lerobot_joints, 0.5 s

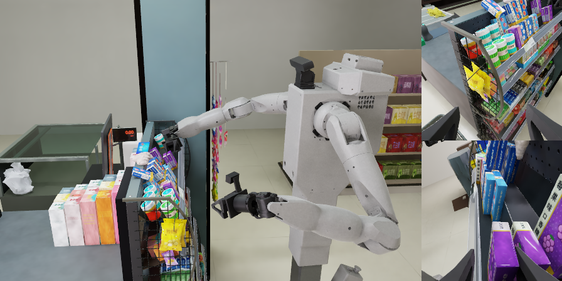R joints -66 -55 84 52 -76 -1 84, 679 -359 88, 8 97 -22, 93 -15 -33, 39. L joints -10 48 25 -109 33 32 63, 519 403 200, 58 -74 -34, -79 -62 1, 65. Torso joints -63. Base. Camera 689 1532 846, -11 -93 -34, -99 12 0
{"right_j1.pos": -66.2, "right_j2.pos": -55.4, "right_j3.pos": 84.2, "right_j4.pos": 52.5, "right_j5.pos": -76.2, "right_j6.pos": -1.0, "right_j7.pos": 84.3, "right_grip.pos": 43, "left_j1.pos": -9.7, "left_j2.pos": 47.7, "left_j3.pos": 25.3, "left_j4.pos": -108.7, "left_j5.pos": 32.7, "left_j6.pos": 31.9, "left_j7.pos": 62.6, "left_grip.pos": 72, "t1.pos": -63.4, "forward.pos": 0.0, "left.pos": 0.0, "turn_left.pos": 0.0}

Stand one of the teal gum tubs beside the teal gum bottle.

{"right_j1.pos": -67.6, "right_j2.pos": -54.6, "right_j3.pos": 84.2, "right_j4.pos": 50.5, "right_j5.pos": -76.1, "right_j6.pos": -2.7, "right_j7.pos": 85.8, "right_grip.pos": 43, "left_j1.pos": -9.7, "left_j2.pos": 47.7, "left_j3.pos": 25.3, "left_j4.pos": -108.7, "left_j5.pos": 32.7, "left_j6.pos": 31.9, "left_j7.pos": 62.6, "left_grip.pos": 73, "t1.pos": -63.4, "forward.pos": -0.3, "left.pos": 0.1, "turn_left.pos": 0.0}
